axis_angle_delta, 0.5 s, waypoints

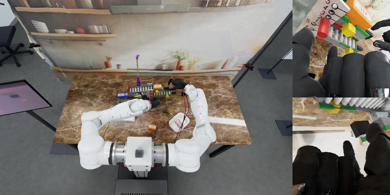R 600 -211 202, -7 88 -46, -100 -8 0, 36, tips 2 -117 210, 12 -168 195, -24 -127 100, -12 -128 91, 9 -120 81. L 501 -64 179, 85 21 -49, 9 -96 -25, 39, tips -31 119 205, -18 164 198, -28 125 101, -16 123 93, 2 118 87. Camera -164 -33 1264, 53 1 -85, 3 -100 0

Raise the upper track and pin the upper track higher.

right position: -0.2 3.0 -1.5; gripper: 3.6; thumb: 0.0 0.0 0.0
left position: 2.9 0.4 -1.6; rotation: 0.65 -0.27 -0.71 1.2; gripper: 3.8; ring: 0.0 0.0 0.0; little: 0.0 0.0 0.0
